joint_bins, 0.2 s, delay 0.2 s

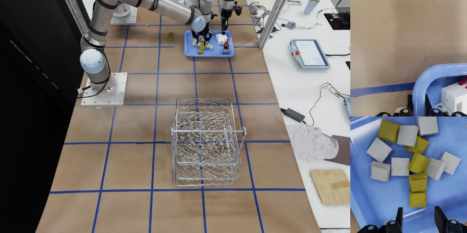R joints 107 -58 90 -123 -92 -52, 596 -57 83, 1 -2 -100, 93 -36 2, 44. L joints -94 -142 -64 -63 75 -3, 775 122 20, -1 -26 -96, -2 -96 26, 16. Camera 430 -1127 988, 0 49 -87, 100 0 -1

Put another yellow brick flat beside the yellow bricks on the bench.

128 128 128 128 128 128 131 128 128 128 128 128 128 1
